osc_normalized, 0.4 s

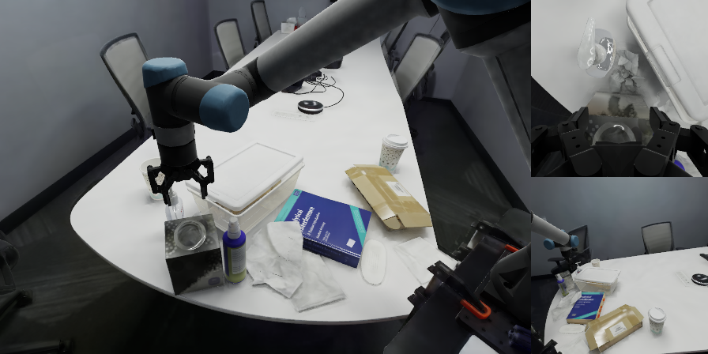R 602 364 175, -1 0 -100, -32 -95 0, 70. Camera 87 563 619, 62 -53 -59, -63 -77 3

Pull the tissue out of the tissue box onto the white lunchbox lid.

[0.000, 0.001, -0.005, 0.000, 0.000, 0.000, -0.64]
